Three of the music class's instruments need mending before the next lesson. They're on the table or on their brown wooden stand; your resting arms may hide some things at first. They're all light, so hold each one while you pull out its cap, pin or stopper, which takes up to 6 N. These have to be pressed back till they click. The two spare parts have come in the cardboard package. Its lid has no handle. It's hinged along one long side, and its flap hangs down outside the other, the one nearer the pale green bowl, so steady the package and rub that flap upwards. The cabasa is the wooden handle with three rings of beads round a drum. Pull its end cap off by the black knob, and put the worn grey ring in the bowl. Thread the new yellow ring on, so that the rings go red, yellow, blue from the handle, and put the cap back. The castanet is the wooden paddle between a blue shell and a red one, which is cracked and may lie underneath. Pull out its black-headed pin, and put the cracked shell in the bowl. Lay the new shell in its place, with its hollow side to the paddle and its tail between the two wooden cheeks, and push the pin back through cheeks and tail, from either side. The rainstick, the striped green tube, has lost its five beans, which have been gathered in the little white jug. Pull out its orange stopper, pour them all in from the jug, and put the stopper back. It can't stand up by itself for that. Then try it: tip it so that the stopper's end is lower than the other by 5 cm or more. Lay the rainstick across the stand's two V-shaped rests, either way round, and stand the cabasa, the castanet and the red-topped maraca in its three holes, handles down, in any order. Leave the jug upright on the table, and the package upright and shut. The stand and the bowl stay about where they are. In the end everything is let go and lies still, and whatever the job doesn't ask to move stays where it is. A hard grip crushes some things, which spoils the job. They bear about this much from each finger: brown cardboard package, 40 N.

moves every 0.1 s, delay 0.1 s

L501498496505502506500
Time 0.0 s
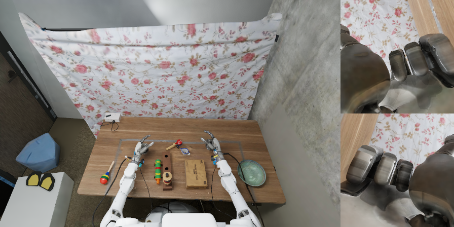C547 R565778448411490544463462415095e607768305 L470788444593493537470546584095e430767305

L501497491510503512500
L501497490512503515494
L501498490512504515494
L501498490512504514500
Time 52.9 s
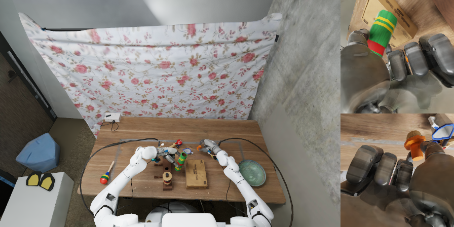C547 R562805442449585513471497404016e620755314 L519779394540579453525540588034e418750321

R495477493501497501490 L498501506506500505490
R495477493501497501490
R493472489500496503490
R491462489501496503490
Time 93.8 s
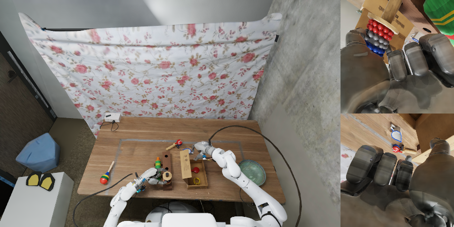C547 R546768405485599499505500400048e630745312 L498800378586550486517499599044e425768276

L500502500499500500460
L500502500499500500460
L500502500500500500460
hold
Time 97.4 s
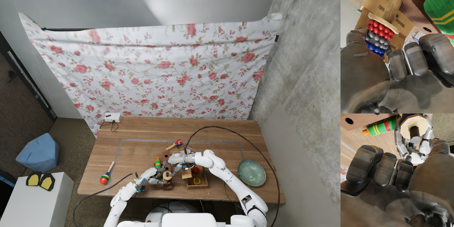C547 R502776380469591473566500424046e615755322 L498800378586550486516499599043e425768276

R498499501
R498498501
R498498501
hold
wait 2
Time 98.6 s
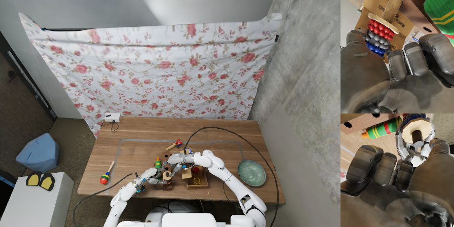C547 R501780381469591471565498424046e614755322 L498800378586550486516499599043e425768276

R498512497499500500500
R499508497
R499507498
R499508498
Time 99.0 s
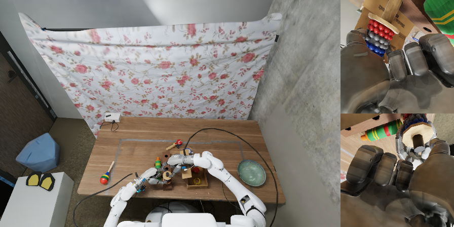C547 R501783381469590471565498424046e613756321 L498800378586550486516499599043e425768276

R498509497
R499508497
R499506497
R499506498
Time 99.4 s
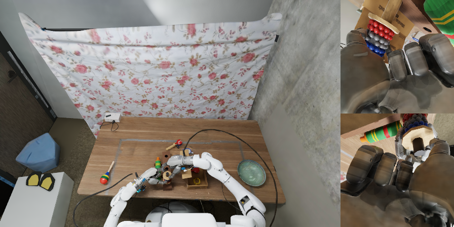C547 R500786381469590471565498424046e613757321 L498800378586550486517499599043e425768276

R499504498499500500460
R500502498499500500460
R500501499500500500485
R501502499500500500486
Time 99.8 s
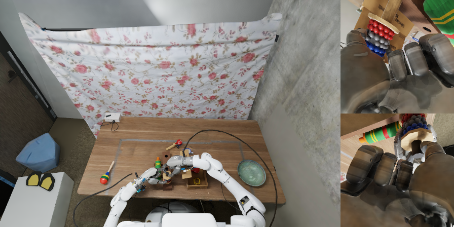C547 R500786380468590470565498424017e613757321 L498800378586549487516499599043e425768276

R501502499500500500486
R501502499
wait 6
R501494500
R501487500
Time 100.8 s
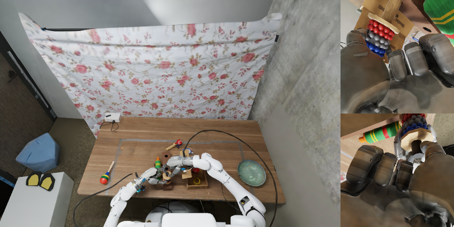C547 R500786380468590470565498424017e613757321 L498800378586549486516499599043e425768276

R500481501
R498475503
R498480504
R498489504
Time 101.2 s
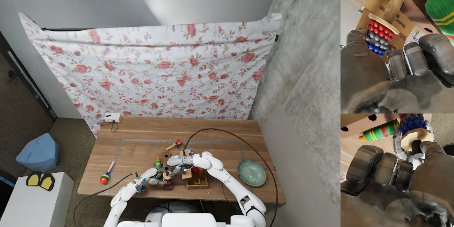C547 R500782379469590469565497424017e613756321 L498800378586549486517498599042e425768276

R499494503 L499501501
R499494502 L499501501
R499494502 L499501501
R499494502 L498501501
R499496502 L498501501
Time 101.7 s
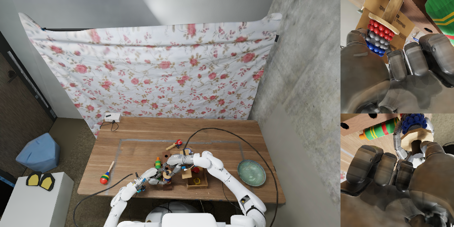C547 R500781380469590470565497424017e613756322 L498800378586549486517498599042e425768276

R499497501
R499498501
L499501501
hold
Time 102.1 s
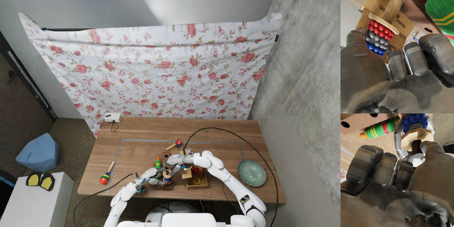C547 R500780380469590470565498424017e613756322 L498800378586549486517498599042e425768276

L499501501
L499501501
L498501501499499501524
L498501501499499501524
L498501501500499501521
L499494501
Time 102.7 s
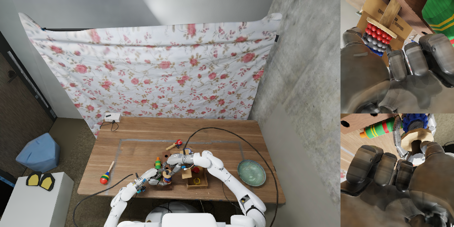C547 R500780380469590470565498424017e613756322 L498802378585551486516501599058e425768275

L500494502
L500496501
L500498501
hold
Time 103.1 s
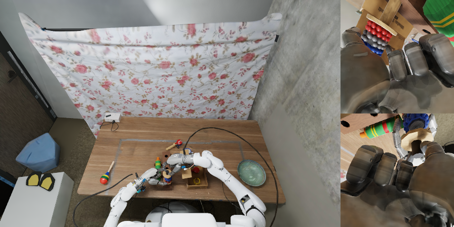C547 R500780380469590470565498424017e613756322 L498801378585550486516500599060e425768275

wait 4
L489493502
L479487504
R511490500500502500490 L479486504501502503500
R522479501500503500490 L487489502501504505500
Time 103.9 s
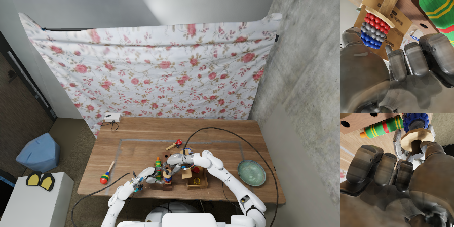C547 R500779380468590470565498424017e614755322 L493798379585550486516499599060e422766275

R529475502501504499490 L491489503501504506500
R519486501501503499490 L495492503501502504500
R520487500500503499490 L499493502502503506500
R525483499499504499490 L503494500502505509500
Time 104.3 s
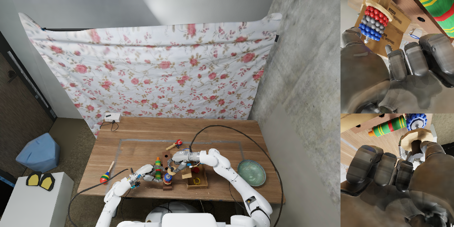C547 R508771381467590472562499421017e620752319 L490794380581556483521499598060e418763277

R531478503501505499490 L503490502503506511500
R520487501 L502492502502504506500
R522490500500503499490 L502493502502503507500
R527487499499504499490 L503494501502504510500
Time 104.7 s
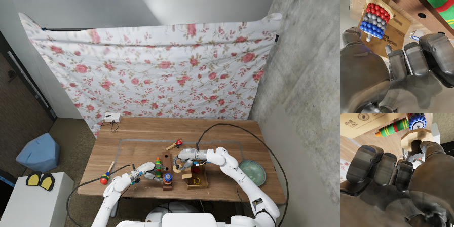C547 R517763382465590474558499418017e625748316 L491792380573565480527500596060e415761280

R534482502500505499490 L505489501503505511500
R522490501501503499490 L503492501502503506500
R524494501501504499490 L503493501502502507505
R530494499500504499490 L503494501502502510505
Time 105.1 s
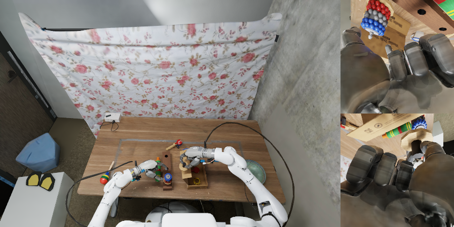C547 R527758382464590476554499416017e631744311 L493789380564574479531501595061e412758281

R538492502500506499490 L504489501504502511500
R525497501500504499490 L502492501503501507500
R526504501500504499490 L503493500502501507500
R531507500500505499490 L503494501502501510500
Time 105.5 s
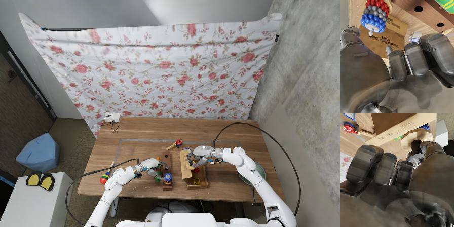C547 R538754383463590479549500413017e636740304 L494787380554582480533502595064e410755282

R540509502499507499490 L505489501504501512500
R525508500499504499490 L503491501503501507500
R523514500499503499490 L502495500
R527518499500504499490
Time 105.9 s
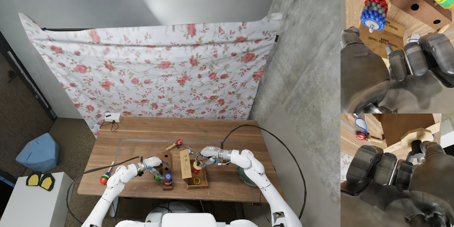C547 R549757384462591482543500410017e638738296 L495784381544588482533502594064e408753284

R534523501499506500490
R521516499499503500490
R519519499499503500490
R522523500500503500490
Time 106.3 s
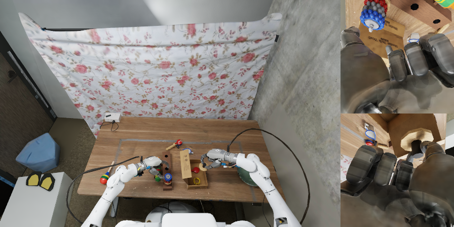C547 R559763384461591484539500408017e639740290 L495784381544588482533502594064e408753284

R528529500499505500490
R518519499499503500490
R516520499499503500490
R519526500500503500490
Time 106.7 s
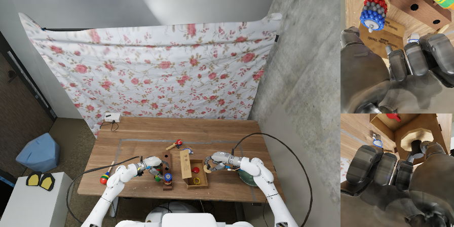C547 R567771385461591486534500406017e638742285 L495784381544588482533502594064e408753284

R524533499499504500490
R515521498498503500490
R514521499499502500490
R517526500500502500490
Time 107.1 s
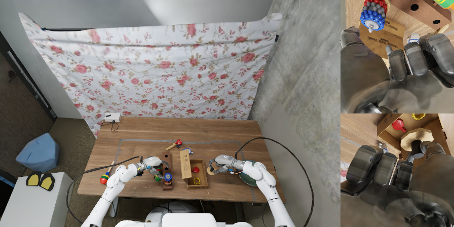C547 R574780385460591488531500405017e636745282 L495784381544588482533502594064e408753284

R522534500499504500490
R513523498
R512523498499502500490
R515528499500502500490
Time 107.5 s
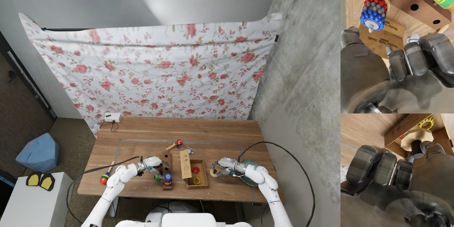C547 R580789386460591489527501404017e635747281 L495784381544588482533502594064e408753284

R520535499499503500490
R512521499
R512521500499502500490
R514526501500502500490
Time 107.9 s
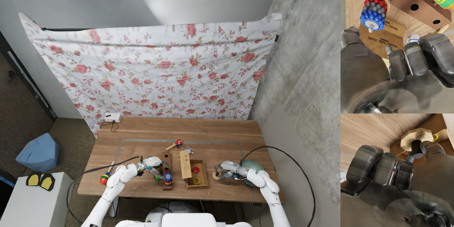C547 R586799386460591490524500403017e633749281 L495784381544588482533502594064e408753284

R518535500499503500490
R511521500
R511520501500502501490
R511523501501502500490
